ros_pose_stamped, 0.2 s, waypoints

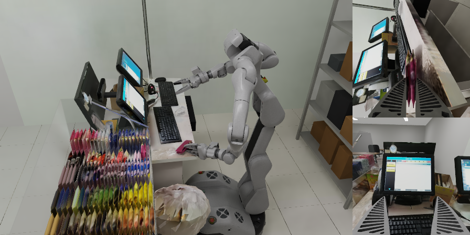R 335 -263 296, 93 0 -37, 1 -100 3, 119. L 299 71 29, 71 -64 -29, -22 19 -96, 20. Camera 526 1632 1351, -8 -82 -56, -99 10 0
right_pose: {position: {x: 0.3352, y: -0.2628, z: 0.2957}, orientation: {x: 0.829, y: 0.010, z: 0.560, w: 0.009}}
right_gripper: {position: 0.1188}
left_pose: {position: {x: 0.2987, y: 0.0711, z: 0.0287}, orientation: {x: -0.327, y: 0.734, z: -0.544, w: 0.243}}
left_gripper: {position: 0.0199}

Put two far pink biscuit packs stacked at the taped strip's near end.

left_pose: {position: {x: 0.2990, y: 0.0719, z: 0.0285}, orientation: {x: -0.328, y: 0.735, z: -0.541, w: 0.243}}
left_gripper: {position: 0.0195}
